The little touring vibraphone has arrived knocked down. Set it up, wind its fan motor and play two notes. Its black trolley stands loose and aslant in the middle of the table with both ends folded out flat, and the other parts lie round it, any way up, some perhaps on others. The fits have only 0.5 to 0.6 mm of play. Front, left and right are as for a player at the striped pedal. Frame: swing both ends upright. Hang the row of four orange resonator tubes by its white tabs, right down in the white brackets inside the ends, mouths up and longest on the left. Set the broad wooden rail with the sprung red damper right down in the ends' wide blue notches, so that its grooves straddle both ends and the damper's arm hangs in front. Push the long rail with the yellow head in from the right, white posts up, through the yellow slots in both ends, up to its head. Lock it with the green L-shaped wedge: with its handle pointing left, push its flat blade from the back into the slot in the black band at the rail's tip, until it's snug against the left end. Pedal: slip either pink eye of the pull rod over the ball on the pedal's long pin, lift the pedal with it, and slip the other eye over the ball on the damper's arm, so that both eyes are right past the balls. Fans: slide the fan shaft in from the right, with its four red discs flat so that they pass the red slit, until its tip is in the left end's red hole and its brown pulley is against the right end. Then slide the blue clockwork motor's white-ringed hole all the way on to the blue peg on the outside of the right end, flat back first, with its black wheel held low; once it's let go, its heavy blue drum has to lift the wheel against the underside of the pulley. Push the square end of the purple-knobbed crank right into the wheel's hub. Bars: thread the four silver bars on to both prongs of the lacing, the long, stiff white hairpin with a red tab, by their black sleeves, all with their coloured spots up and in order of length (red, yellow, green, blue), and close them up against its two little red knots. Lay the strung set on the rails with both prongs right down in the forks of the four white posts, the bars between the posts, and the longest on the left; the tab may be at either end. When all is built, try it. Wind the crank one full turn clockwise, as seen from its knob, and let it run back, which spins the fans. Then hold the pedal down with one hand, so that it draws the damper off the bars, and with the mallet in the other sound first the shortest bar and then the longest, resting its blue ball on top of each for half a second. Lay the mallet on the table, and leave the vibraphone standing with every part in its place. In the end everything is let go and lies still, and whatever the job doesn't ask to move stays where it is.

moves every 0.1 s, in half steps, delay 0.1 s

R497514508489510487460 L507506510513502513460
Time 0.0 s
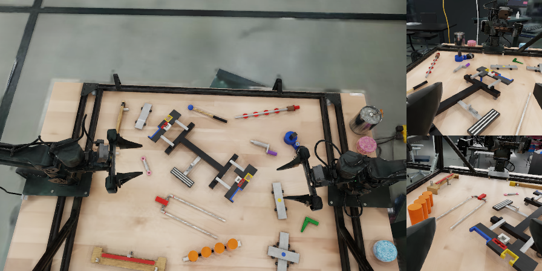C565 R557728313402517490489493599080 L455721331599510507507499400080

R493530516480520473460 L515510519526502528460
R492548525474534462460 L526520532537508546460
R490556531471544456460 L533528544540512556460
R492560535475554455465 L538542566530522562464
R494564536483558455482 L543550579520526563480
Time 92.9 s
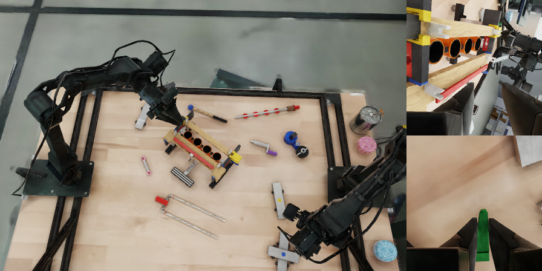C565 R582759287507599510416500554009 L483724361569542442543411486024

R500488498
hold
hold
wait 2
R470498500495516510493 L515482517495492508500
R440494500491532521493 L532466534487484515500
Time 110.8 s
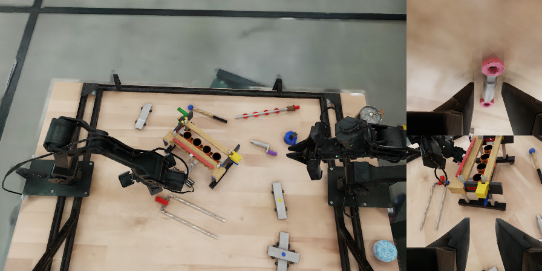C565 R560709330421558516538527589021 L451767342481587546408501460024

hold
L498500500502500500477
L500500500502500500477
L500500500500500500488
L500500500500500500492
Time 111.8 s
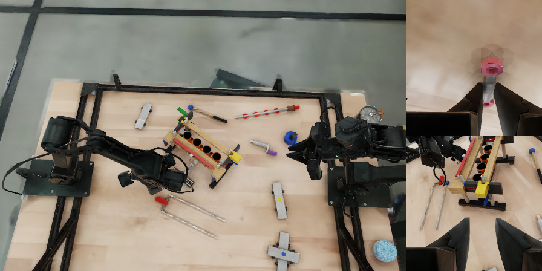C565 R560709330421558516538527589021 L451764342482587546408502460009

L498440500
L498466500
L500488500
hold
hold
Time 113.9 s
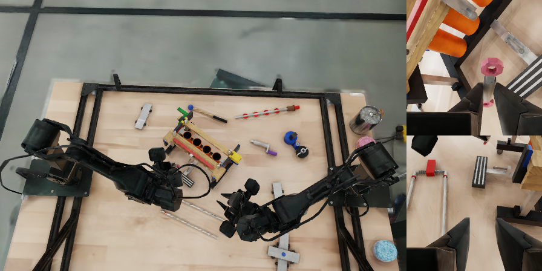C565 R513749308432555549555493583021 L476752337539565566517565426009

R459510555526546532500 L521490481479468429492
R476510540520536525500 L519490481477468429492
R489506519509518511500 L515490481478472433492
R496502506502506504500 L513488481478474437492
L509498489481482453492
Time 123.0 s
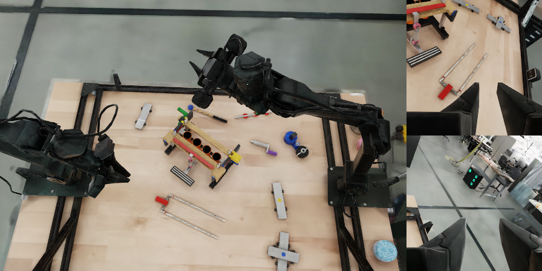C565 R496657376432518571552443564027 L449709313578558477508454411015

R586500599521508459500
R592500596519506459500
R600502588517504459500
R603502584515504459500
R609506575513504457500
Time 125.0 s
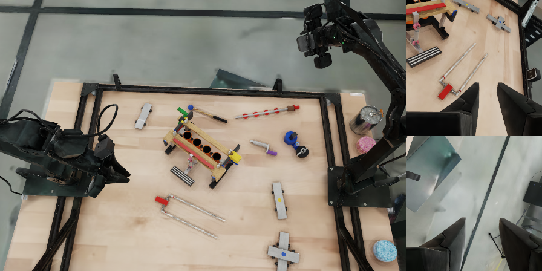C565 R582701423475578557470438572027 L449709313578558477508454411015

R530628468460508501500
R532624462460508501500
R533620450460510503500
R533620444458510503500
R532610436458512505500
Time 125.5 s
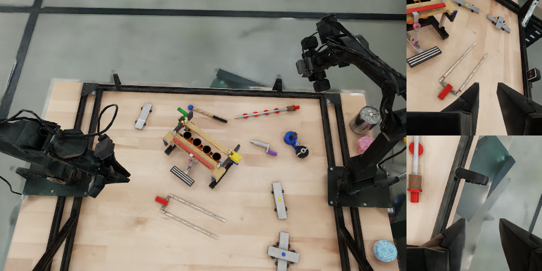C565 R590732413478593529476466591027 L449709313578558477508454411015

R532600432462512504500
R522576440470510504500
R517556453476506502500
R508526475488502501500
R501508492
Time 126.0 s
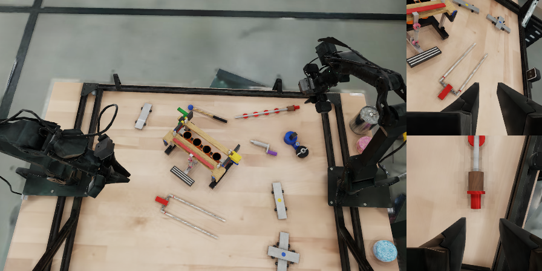C565 R596752398477597505484491598027 L449709313578558477508454411015

hold
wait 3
R490524505
R484550505500500502500
R482556503
R484548503
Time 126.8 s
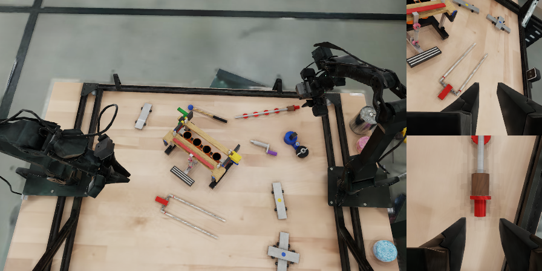C565 R594758399477597504484492598027 L449709313578558477508454411015

R488542501
R490540501
R494524500
R500510498
hold
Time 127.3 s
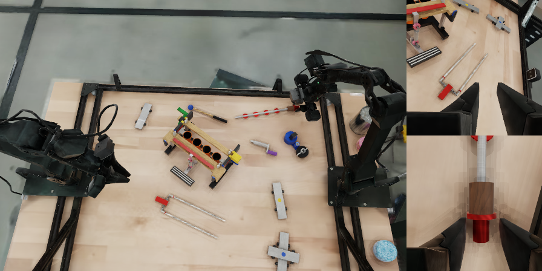C565 R592767399476597504484492598027 L449709313578558477508454411015

hold
hold
R500500500502500500473
R500500500502500500473
R500500500500500500485
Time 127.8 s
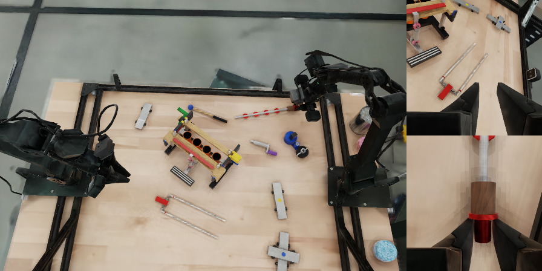C565 R592767399476597505484491598014 L449709313578558477508454411015

R500500500500500500488
R500500500500500500488
R500500500500500500488
R500472500
R500446500
R500436500
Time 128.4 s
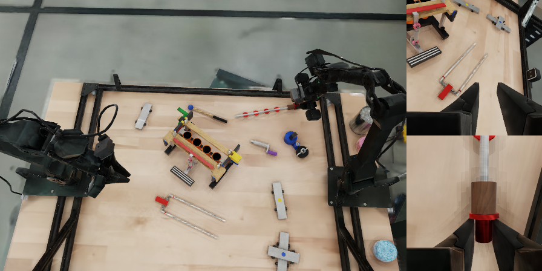C565 R592764399476597505484491598013 L449709313578558477508454411015

R500442498
R500466500
R498488500
hold
hold
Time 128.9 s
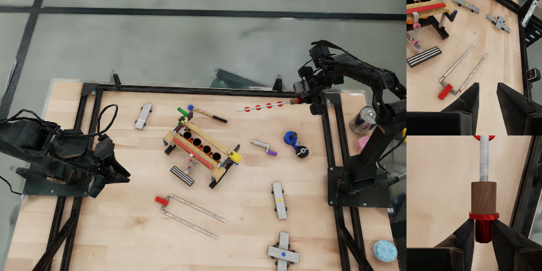C565 R592754399476597505484491598013 L449709313578558477508454411015

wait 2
R481474489500502500490 L531506508502494504500
R465448480502506500490 L561514518504486506500
R448418465506510502490 L588524534504480508500
R443406452506512504490 L601534544506478508500
R444402441504512504490 L602544556506476508500
R452402435504512504490 L594552558505478510500
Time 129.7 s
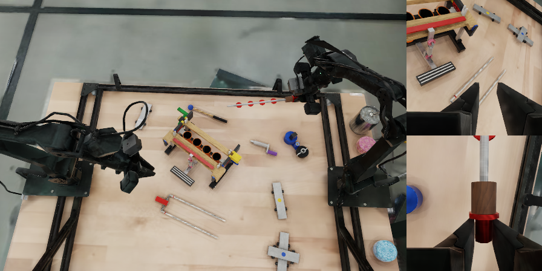C565 R581738391476597509491488599013 L467715320576564490523458412015

R447428417500516504490 L582554565503478508500
R438450406496518504490 L570556564504480508500
R437476394490520501490 L551548553502486506500
R439488390488522499490 L537538542502490506500
R451494383488524499490 L519520521
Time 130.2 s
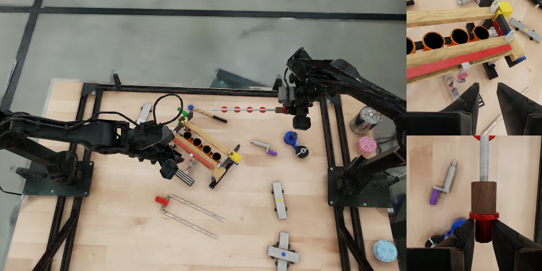C565 R566724369477597510506491599013 L485729334572569504540463416015

R458492378490526501490 L506506506
R472492376492526501490
R484494375494526500490
R498494374494528502490
R508492371492528504490
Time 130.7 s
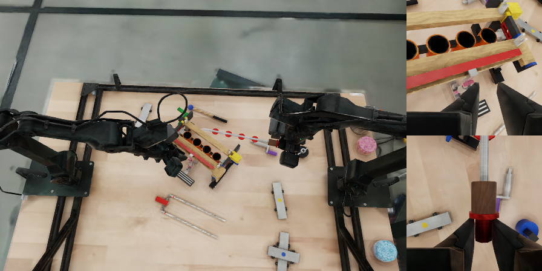C565 R558722338480597509527497596013 L486730336571570505541464416015

R524492376492530506490
R534492378493530508490
R541508385493530508490
R541524389492530506490
R530560408498526500490
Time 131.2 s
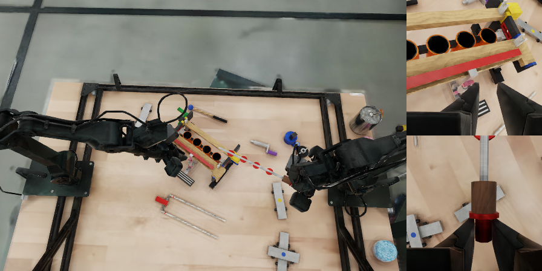C565 R566722308477597510550503586013 L486730336571570505541464416015

R517586423504520498490
R511586445506514496490
R510570461504512498490
R497552490504508500490
R483540509
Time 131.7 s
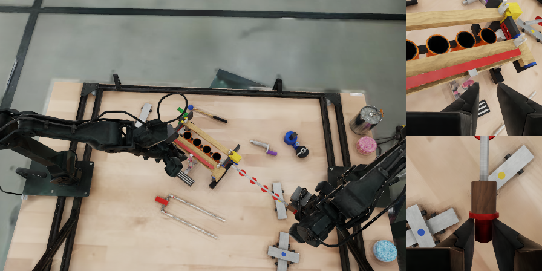C565 R570739293480597516563500578013 L486730336571570505541464416015

R485520513
R496506504
hold
hold
hold
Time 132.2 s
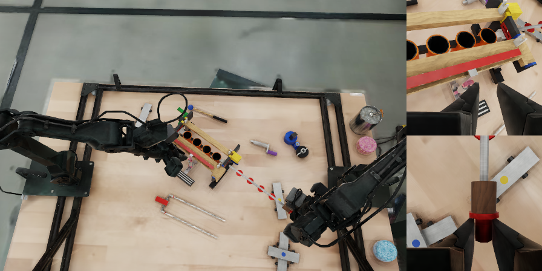C565 R568743294480596517563499577013 L486730336571570505541464416015

hold
hold
R500502502
R498504504502500498490
R500504504
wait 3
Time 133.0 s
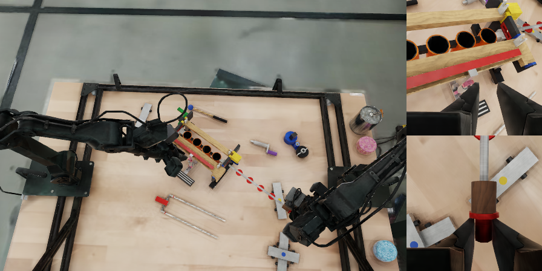C565 R567744295481597518564498577013 L486730336571570505541464416015

R496500502
R494498504
R492500506
R494500504
R494500504
R494500504
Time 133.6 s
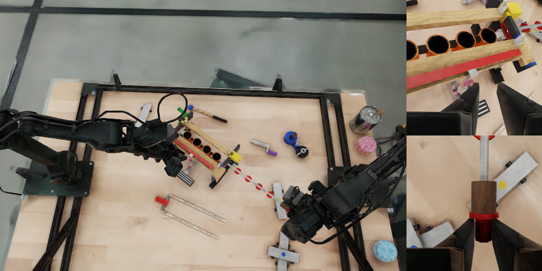C565 R566744296481596518564498577013 L486730336571570505541464416015

R492500504
R492500504
R492500504
R492500504
R490498505
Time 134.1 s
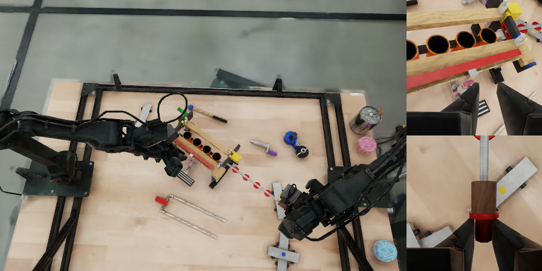C565 R565744297481596518563498577013 L486730336571570505541464416015

R492498504
R492498504
R492500506
R490500507
R490500505
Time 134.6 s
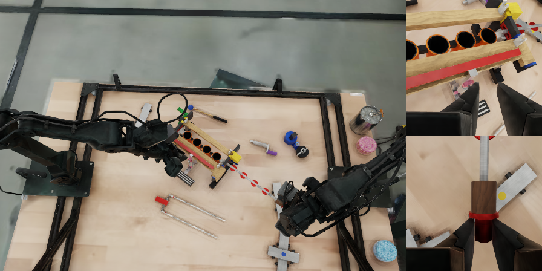C565 R563744299481597518563498577013 L486730336571570505541464416015

R492500504
R492500504
R492500506
R492498504
R492500504
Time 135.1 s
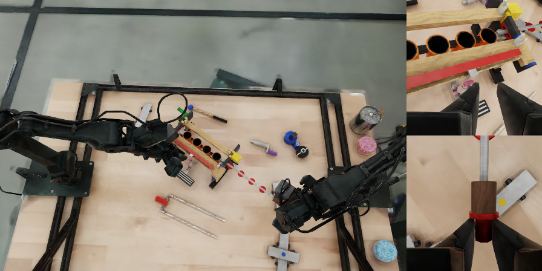C565 R561744300481597518563498577013 L486730336571570505541464416015

R492500504
R490500505
R492500506
R492498504
R492500506502500502490
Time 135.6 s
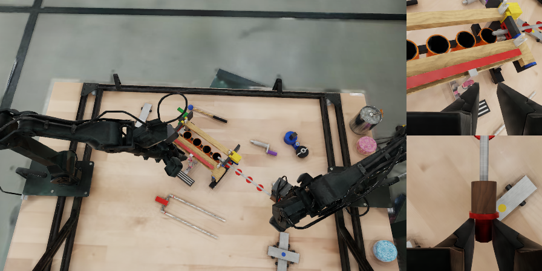C565 R559744302481597518563498577013 L486730336571570505541464416015

R490498507
R490500507
R492498504
hold
hold
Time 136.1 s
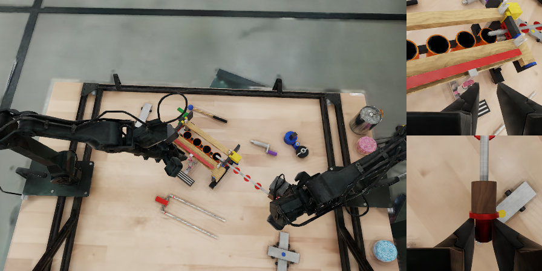C565 R558744303480596518563498577013 L486730336571570505541464416015

hold
R489500509
R477500517
R468500528
R464498530
R462500532
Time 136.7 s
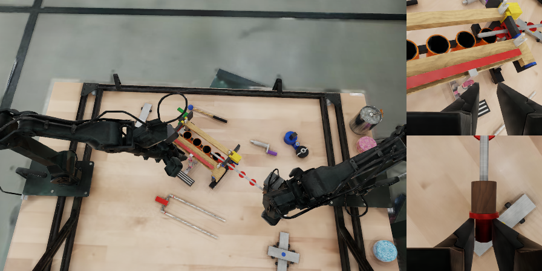C565 R553744307480596518564498577013 L486730336571570505541464416015

R462500532
R462500530
R462500530
R464500530
R462498530
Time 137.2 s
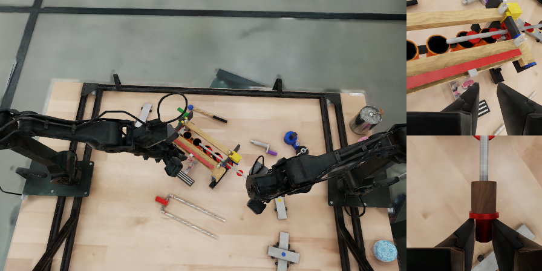C565 R543744314480596518563499577013 L486730336571570505541464416015

R462498530
R462498530
R464500530
R464500530
R468500526502500500490
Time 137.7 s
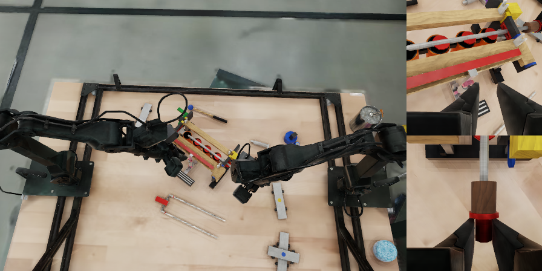C565 R534743322480596518563499577013 L486730336571570505541464416015

R471498524
R483500513
R494498504
hold
hold
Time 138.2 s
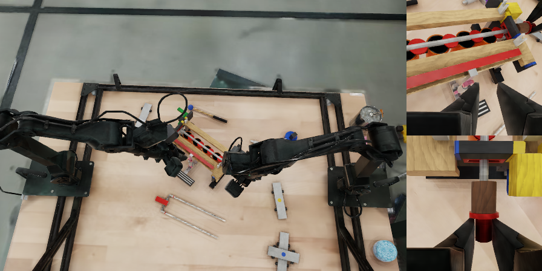C565 R529743326481596518563498577013 L486730336571570505541464416015

R496500504
R494500506
R494500506
R492500506
R492500506
R490498507
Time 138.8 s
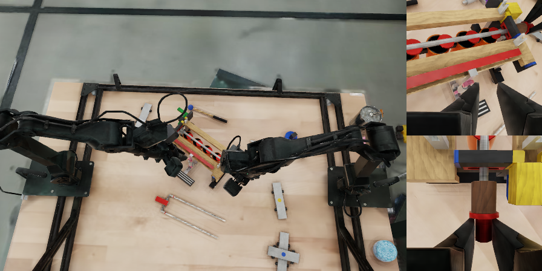C565 R528743327481596518563498577013 L486730336571570505541464416015

R494500502
R494500504
R494500506
R492500506
R494500504
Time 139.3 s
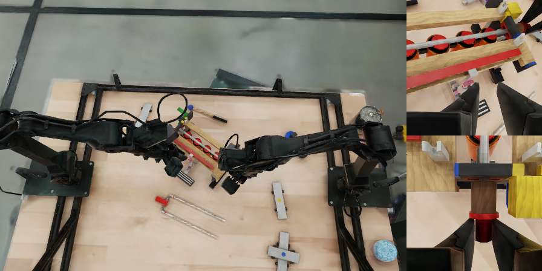C565 R526744328481596518563498577013 L486730336571570505541464416015

R496500502
hold
hold
R500500500
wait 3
R500500500500500500514
R500500500500500500507
hold
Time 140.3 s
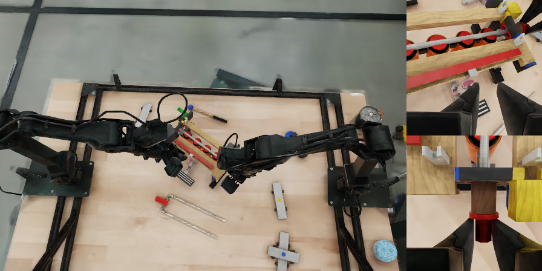C565 R526743329481596518563498577018 L486730336571570505541464416015

hold
hold
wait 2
R508474494
R513446491
R526442504506488494500
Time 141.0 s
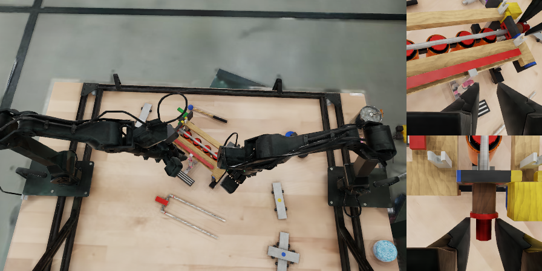C565 R526740328480596518563498577020 L486730336571570505541464416015

R538456524509476485500
R557488552514458471500
R569514570518448463500
R579526575515442459500
R581524569509440457500
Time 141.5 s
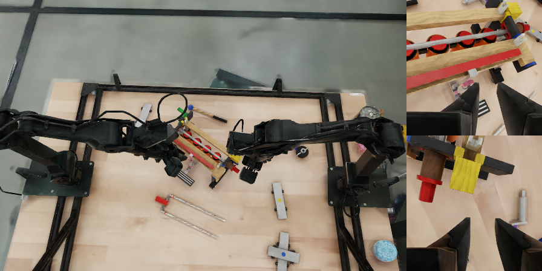C565 R539735339494597523535480592020 L486730336571570505541464416015

R586522561503440456500
R586522557501440456500
R588528555497444452500
R588532555497448448500
R585532547493454448500
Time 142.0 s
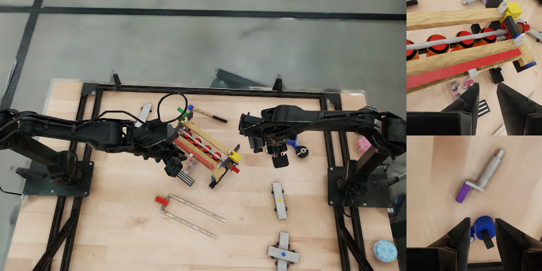C565 R561741354518595526477478595020 L486730336571570505541464416015

R579530541491458450500
R562522530489468461500
R549514521490476469500
R525506508495488484500
R508502501498496494500
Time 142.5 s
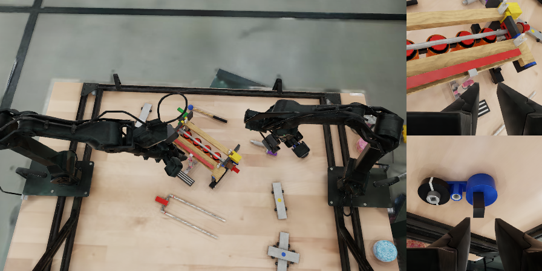C565 R576747362541587528446498584020 L486730336571570505541464416015

hold
hold
hold
hold
R510524507500502500511
R519544515500504500511
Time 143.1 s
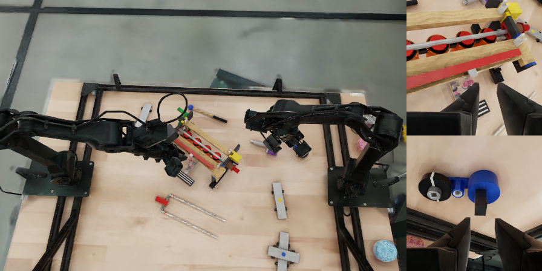C565 R577747362542587527446500584022 L486730336571570505541464416015

R523550517500506500507
R521544515
R519538513
R519538511
R510520507
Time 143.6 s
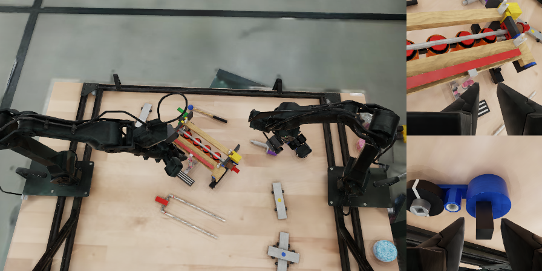C565 R582758365542587526448500585030 L486730336571570505541464416015

R504508504
hold
hold
R500500500500500500470
R500500500500500500470
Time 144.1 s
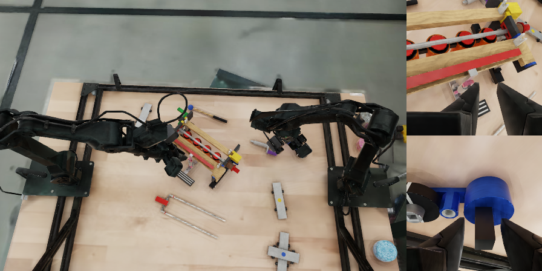C565 R583760366542587526448500585024 L486730336571570505541464416015

R500498500500500500483
R500500500500500500487
R500500502502500500487
R500498500500500500487
R500472498
R498444502
R500432500
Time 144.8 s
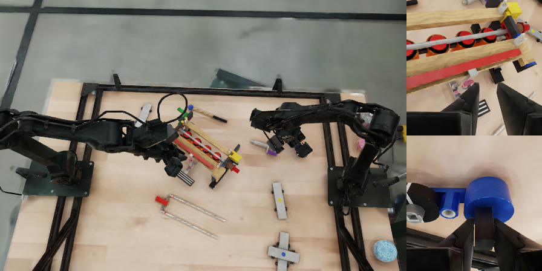C565 R583757366542587526448500585014 L486730336571570505541464416015

R502436500
R502464500
R500488500
hold
hold
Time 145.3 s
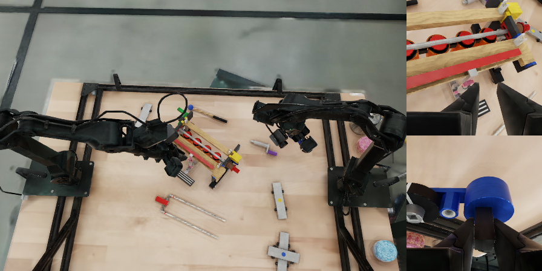C565 R583747366542587526448500585014 L486730336571570505541464416015

hold
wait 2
R480498499517504513490 L524502498516492505500
R460498499532508528490 L548502497533486510500
R439492490543514545490 L569494484551480511500
R427488487546516557490 L577492475561476510500
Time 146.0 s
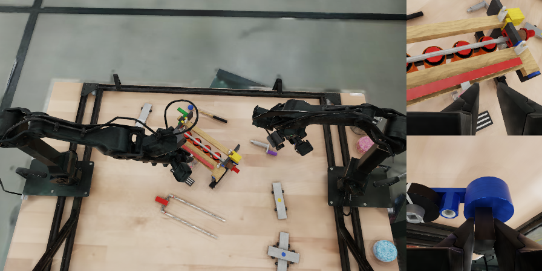C565 R578747365533587537452482586014 L493731335568571520547479414015

R425482479542518567490 L573482451566476504500
R428476472536518570490 L566478438566478498500
R432470466529518574490 L572500431557474484500
R435468462523516577490 L578526437547468475500
R441484450513518577490 L564550442536470468500
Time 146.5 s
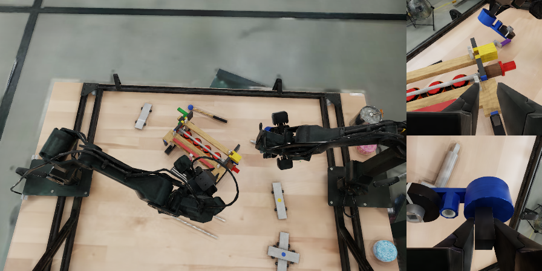C565 R561742359492578562490437577014 L512730321560545566564522426015

R440498438505518580490 L552556443530474466500
R449516427495518580490 L531554454522482473500
R457522421489516581490 L518542463519486477500
R473522422483514575490 L507522482509494487500
R483518427478512571490 L501506492
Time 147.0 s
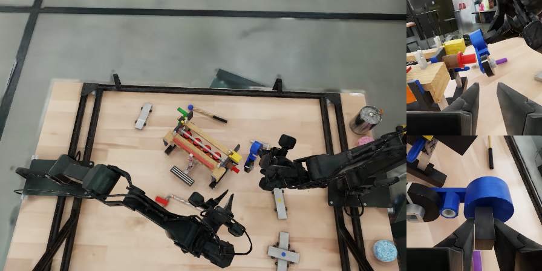C565 R548745342456560567543448574014 L521742310555514582580519443015

R487514449481508553490
R486512469484506539490
R476510498491502521490
R469510516497500508490
R479504517
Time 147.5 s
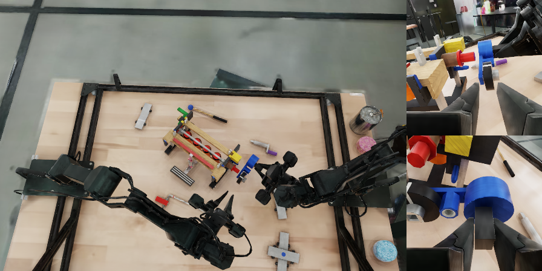C565 R544749334441549564561476575014 L521743310555513583580519444015

R492500504
hold
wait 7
R498498500
R496500500500500504490
R494500502
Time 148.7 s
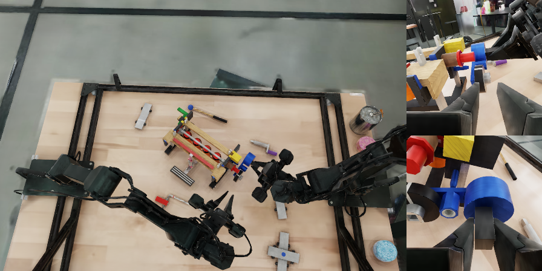C565 R542749336440549563561476576014 L521743310555513583580519444015

R494500502
R494500504
R492500506
R494502506
R492500506
